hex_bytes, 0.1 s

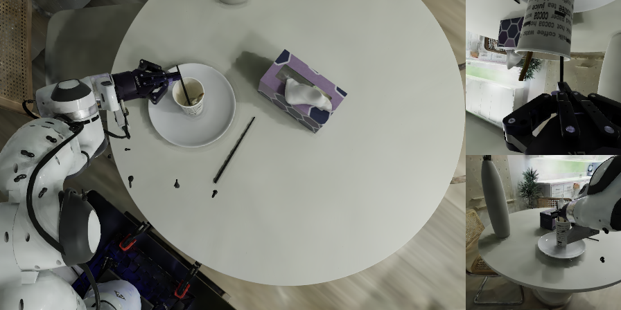R -150 1100 389, 91 28 30, -35 15 92, 4. Camera 1321, 0 99 16, 100 0 0

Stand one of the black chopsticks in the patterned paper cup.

7FE8178057FF7F4810FF7
